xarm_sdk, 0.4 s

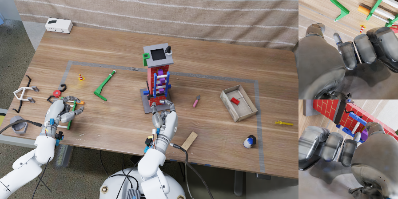R 504 -41 218, 79 56 -25, -50 82 26, 21, tips -47 -147 233, -45 -174 232, -20 -143 134, 1 -143 131, 21 -149 124. L 498 302 132, 49 -57 -65, 75 66 -1, 25, tips -64 148 218, -64 181 219, -32 149 122, -11 151 120, 9 156 112. Camera 32 -62 1116, 47 6 -88, 12 -99 0
right.set_servo_cartesian([504.1, -41.4, 218.3, 133.2, 68.9, 166.5])
right.set_gripper_position(190)
right.move_thumb(-47.4, -146.5, 232.5)
right.move_index(-45.0, -173.9, 232.0)
right.move_middle(-20.0, -142.6, 134.5)
right.move_ring(1.0, -143.4, 131.3)
right.move_little(20.7, -148.9, 123.7)
left.set_servo_cartesian([498.5, 301.7, 132.2, -178.8, 49.2, 132.2])
left.set_gripper_position(227)
left.move_thumb(-64.1, 147.9, 218.3)
left.move_index(-63.7, 181.2, 218.7)
left.move_middle(-31.6, 148.8, 122.2)
left.move_ring(-10.8, 150.9, 119.9)
left.move_little(9.0, 156.3, 112.5)

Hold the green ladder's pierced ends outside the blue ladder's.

right.set_servo_cartesian([482.3, -30.1, 195.6, 127.6, 66.5, 171.3])
right.set_gripper_position(218)
right.move_thumb(-46.9, -147.3, 232.3)
right.move_middle(-20.0, -142.5, 134.6)
left.set_servo_cartesian([491.5, 347.2, 108.1, -177.3, 45.7, 143.8])
left.set_gripper_position(244)
left.move_thumb(-63.9, 148.3, 218.2)
left.move_index(-63.4, 180.3, 218.5)
